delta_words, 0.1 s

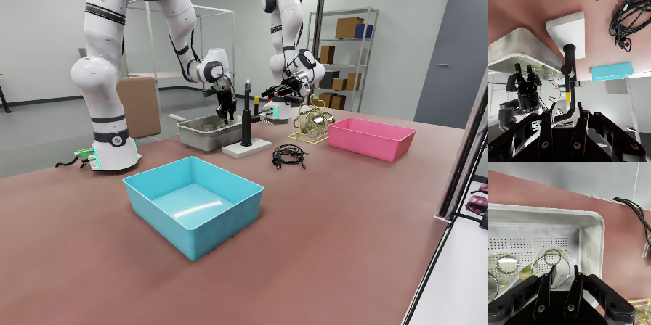R -76 330 1296, 15 97 17, 59 -23 77, 44. L 108 185 1202, -82 27 -50, 51 -3 -86, 46. Camera 429, 0 40 91, 100 -1 0

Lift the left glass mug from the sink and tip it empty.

R right 4 down 9 away 9 tipaway 1 open 1 L right 0 tipaway 0
